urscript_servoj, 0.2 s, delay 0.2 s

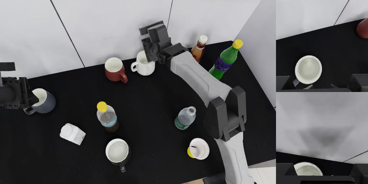R joints 12 140 126 -28 10 1, 617 -206 85, 76 -2 -66, 6 -99 11, 36. L joints 6 124 122 -58 23 19, 501 306 152, 51 -33 -80, -37 -92 15, 36. Camera 152 1 749, 41 -12 -90, -28 -96 0
servoj([0.2062, 2.4378, 2.1932, -0.4853, 0.1783, 0.0134]) # right
rq_move(131) # right
servoj([0.1038, 2.1625, 2.1345, -1.0102, 0.3956, 0.3330]) # left
rq_move(129) # left

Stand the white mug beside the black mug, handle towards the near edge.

servoj([0.1992, 2.4432, 2.1864, -0.4738, 0.1548, -0.0016]) # right
rq_move(131) # left
